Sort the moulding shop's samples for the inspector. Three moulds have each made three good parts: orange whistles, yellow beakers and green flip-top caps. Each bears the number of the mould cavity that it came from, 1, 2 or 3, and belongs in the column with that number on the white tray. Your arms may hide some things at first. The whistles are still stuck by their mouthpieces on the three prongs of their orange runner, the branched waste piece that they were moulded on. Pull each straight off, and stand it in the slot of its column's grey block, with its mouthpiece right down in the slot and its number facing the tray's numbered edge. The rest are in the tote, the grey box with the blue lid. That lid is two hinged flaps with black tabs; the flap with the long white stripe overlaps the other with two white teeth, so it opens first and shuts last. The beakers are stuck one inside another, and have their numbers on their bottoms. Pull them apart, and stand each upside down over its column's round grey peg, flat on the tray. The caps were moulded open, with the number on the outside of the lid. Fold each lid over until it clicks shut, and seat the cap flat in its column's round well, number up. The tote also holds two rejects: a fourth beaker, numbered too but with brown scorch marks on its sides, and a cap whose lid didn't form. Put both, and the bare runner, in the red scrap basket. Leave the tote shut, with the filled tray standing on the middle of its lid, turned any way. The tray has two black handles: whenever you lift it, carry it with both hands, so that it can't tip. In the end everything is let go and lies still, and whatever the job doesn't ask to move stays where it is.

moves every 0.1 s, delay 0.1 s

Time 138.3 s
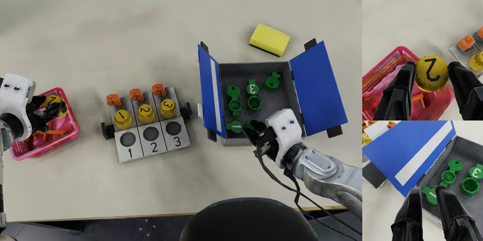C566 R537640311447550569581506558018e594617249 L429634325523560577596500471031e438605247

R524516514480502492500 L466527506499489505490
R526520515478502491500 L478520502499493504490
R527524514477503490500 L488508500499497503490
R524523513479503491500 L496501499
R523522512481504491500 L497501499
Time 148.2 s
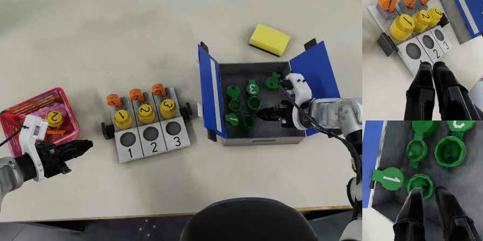C566 R548656326441574532581554524016e580613271 L452642304569547555571440462000e436605237

hold
hold
hold
hold
hold
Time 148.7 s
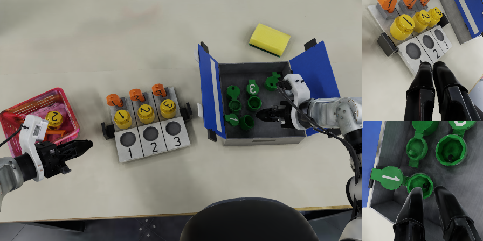C566 R548656325442575531581553524016e580613271 L452642304569547555571440462000e436605237

R501503499499499500500
R502508499498499499500
R502512499
R501513500498500499500
R498511501
R498512501
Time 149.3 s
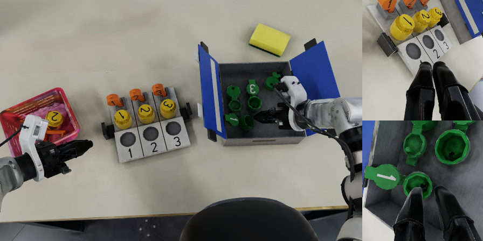C566 R547660325442576528581553525016e578613272 L452642304569547555571440462000e436605237

R497508502
R498508501
R498508501
R498509501
R500508501
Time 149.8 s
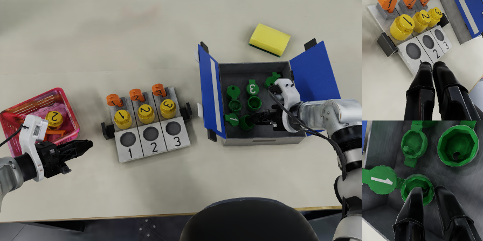C566 R545663325441576528581553525016e576615273 L452642304569547555571440462000e436605237

R502506500
R503505499
R502503499
R502503499
R502503499500500500484
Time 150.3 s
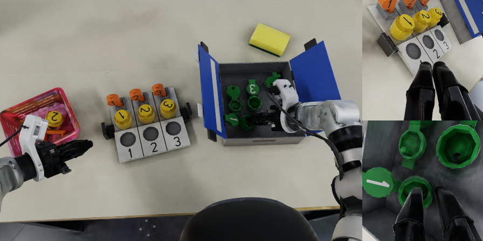C566 R545664326442576528581553525016e576615273 L452642304569547555571440462000e436605237

R502503499500500500484
R501502499500500500495
hold
hold
hold
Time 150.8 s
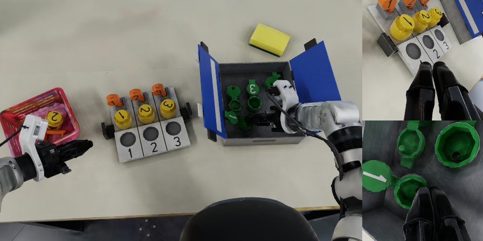C566 R545664325442576528581553525004e577615273 L452642304569547555571440462000e436605237

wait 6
R505490499
R510480498
R508473496503499501497
R499469498508497503497
R491470496514495505497
R486473495517494505497
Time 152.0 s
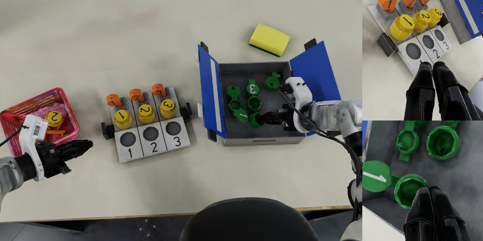C566 R551658324444577531583549527004e581613269 L452642304569547555571440462000e436605237

R482471496522493506497
R479469498525492506497
R480469497526492506497
R480468497527492506497
R481468496526493506497
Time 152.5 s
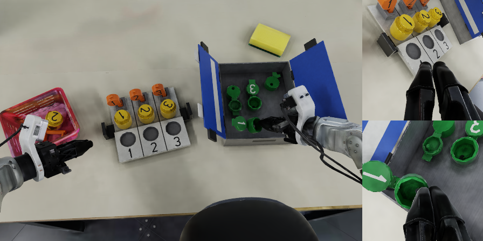C566 R547652319437564544577543547004e590616258 L452642304569547555571440462000e436605237

R482468496527493505497
R484470496526493504497 L513498492501501493500
R486472495525493504497 L526497484502502486500
R489477497519495503497 L526493486504502486500
R490478496519495503497 L529487489507503484500
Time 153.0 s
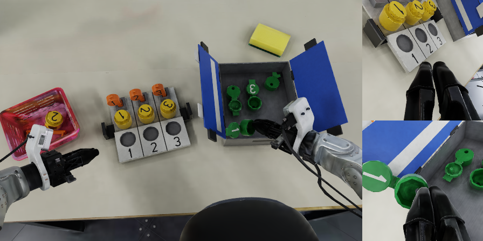C566 R541645315429543555569531565004e593618249 L456644299573541554565433463000e436605234

R489479494520495503497 L532487487507503482500
R490482494517495502497 L527491488505502485500e500518484
R489481493518495502497 L528490487505502484500e501524482
R488481492520495503497 L530492483504503484500
R490484492517495503497 L526495483503503488500
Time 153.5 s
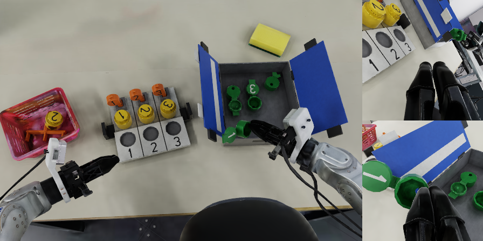C566 R537640312425528560565517574004e594620244 L469641294582517555546423456000e436610227

R490482492518495502497 L528494483504503486500
R489483490519494502497 L531494481504503483500
R490486491516495502497 L526497483502502486500e509526485
R490486490517495502497 L528499480501503486500e512527484
R489487488518495502497 L531499478502504484500
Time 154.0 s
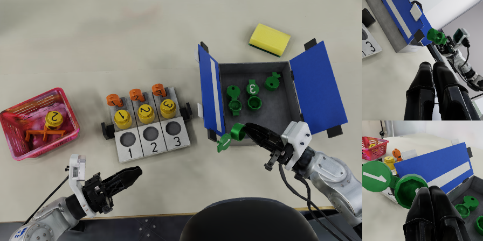C566 R534635308420510559560501580004e592625241 L481639288585495553526418450000e439620221

R490489489516495502497 L527498481502504487500
R490490489516495501497 L529499479501504486500
R489490487517494501497 L533497476502504483500
R490492488514495501497 L529498478501504485500
R490492488515495501497 L530497477502504485500
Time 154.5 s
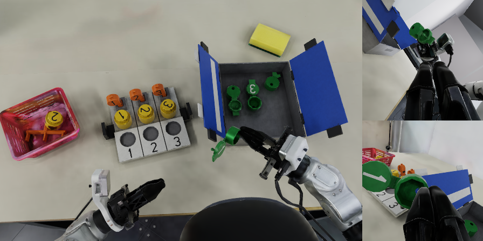C566 R530631304417494555555484582004e590630239 L494638282583473550506417445000e446630216

R489491487517494502497 L533497475502504483500
R491493488515495502497 L530497478502504485500
R491492488515495501497 L529494484501504489500
R490492488515495501497 L527492489500504491500
R490492488515495501497 L527490491500503491500
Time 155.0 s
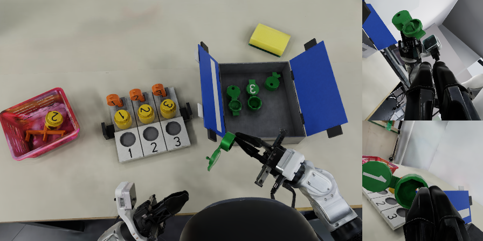C566 R527628300414480547551468580004e586634239 L505637277577456546489420442000e454637213

R493495491510496501497 L519493492500503494500
R492495490511495501497 L512495493500503497500
R490493490513495501497 L507496494500502498500
R490493489514495501497 L506496494500502498500
R493496491509496501497e490508502 L505496494500502497500
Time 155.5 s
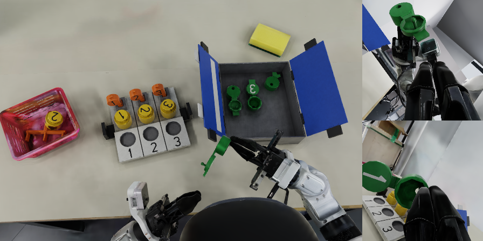C566 R524626297413471539548455575004e583638241 L510636276576453545485420441000e457640213

R493497492508496501497e490508502 L505497494500502497500
R494495492509496501497 L504498495
R494494492511496501497 L502498496
R493494491511496501497 L501499498
R494495492509497501497
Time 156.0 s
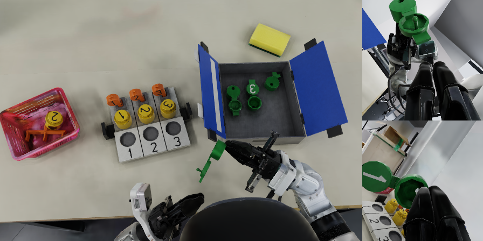C566 R521625294412465531546446571004e579641242 L512635275576451543483421441000e457640213

R496497494506498501497
R498497496503498501497
R498498497
R498498497
R499497498
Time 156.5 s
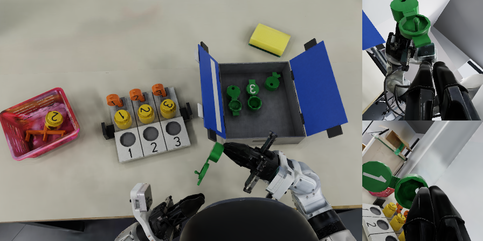C566 R520624293411463527545442568004e578641243 L512634275576451543482421441000e458640213

R499497498
R499498498
R499498499
hold
hold
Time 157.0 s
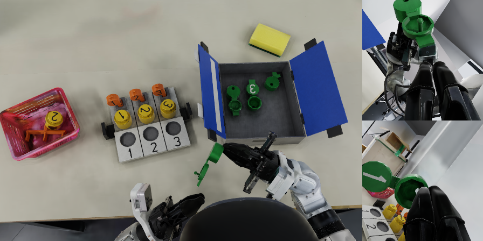C566 R520624293411462526545442568004e577641243 L512635275576451543482421441000e458640214

hold
L505497507
L510494514499499500500
L509493519
L506493519
L495493518
L486494518
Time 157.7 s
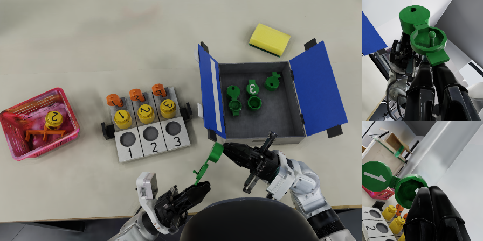C566 R520623293412461526545443568004e577641243 L514633281576451544483421442000e458642218

L481493519
L481493519
L488491521
L494490523
L501490524
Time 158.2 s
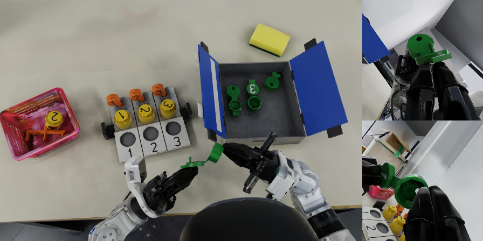C566 R520623293411462526545442568004e577642243 L509630288576451544482420442000e455642224

L504492523
L507493518
L510495513
L513497505
L515499500e514508501
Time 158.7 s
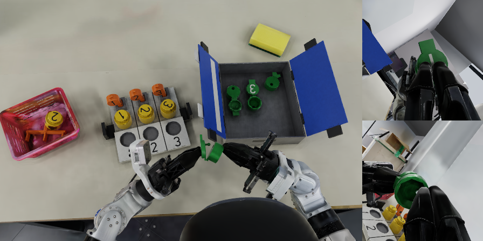C566 R520623293411462526545442568004e577641243 L511628296575451545482420442000e457643231

L516499497e514508498
L516499494
L512499494
L510500494500504501500
L510500493500505501500
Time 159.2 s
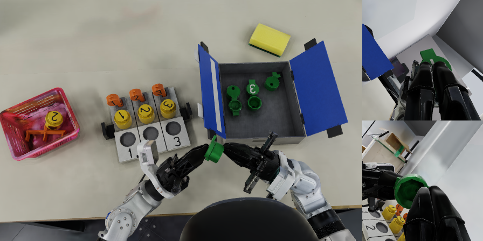C566 R520623293411461526545442568004e577641243 L514628297572450548485421441000e462646231

L509500493500505501500
L500500496500505501500
L492499497500505501500
L492498498500505501500
R501499501 L491500496500502500521
L491502495501500499521
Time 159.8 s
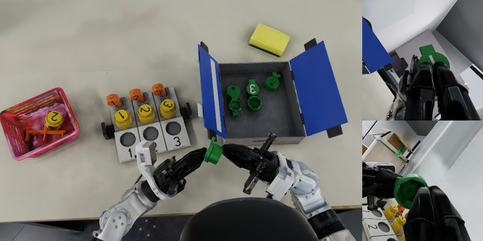C566 R520624292411462525544442569004e577641243 L513629295575452545483420443003e460645230

L491502495501500499514
L494501496502500500528
L495502497502499501527
L496503496502499500515
L496503496
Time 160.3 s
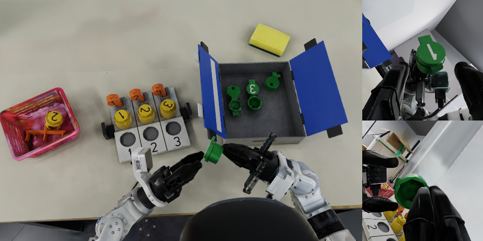C566 R520624293411462526544442569004e577641243 L511631292575451545482420443046e459644228

L496503496
L497502497
L498500499
hold
hold
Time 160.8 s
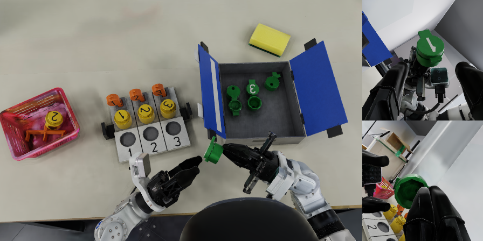C566 R520624293411462526544442568004e577641243 L510632290575451545482420442047e459644226

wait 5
L506495504
L511492506501499499500
L512492506
L514491505500500498500
L516491506
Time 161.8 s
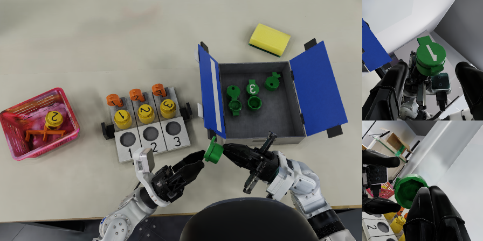C566 R520624293411462526545442568004e577641243 L513630293574450545482421441047e461645228

L515491505
L511494503
L508495501
L506497500
L504497499
